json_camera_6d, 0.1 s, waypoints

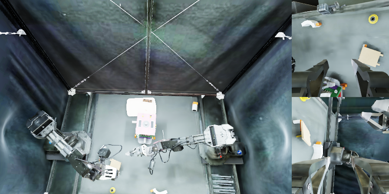R -101 336 1015, -94 32 12, -24 -36 -90, 39. L -170 417 922, 40 42 81, -91 10 40, 41. Camera 1254, 2 -44 -90
{"right": {"position": [-0.101, 0.336, 1.015], "rotation": [0.244, 0.876, -0.417, -0.243, -0.361, -0.901], "gripper": 0.039}, "left": {"position": [-0.170, 0.417, 0.922], "rotation": [-0.088, 0.903, -0.421, -0.910, 0.099, 0.402], "gripper": 0.041}}

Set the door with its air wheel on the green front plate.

{"right": {"position": [-0.118, 0.355, 1.017], "rotation": [0.288, 0.903, -0.318, -0.237, -0.255, -0.938], "gripper": 0.040}, "left": {"position": [-0.182, 0.440, 0.912], "rotation": [-0.026, 0.898, -0.439, -0.958, 0.103, 0.268], "gripper": 0.042}}
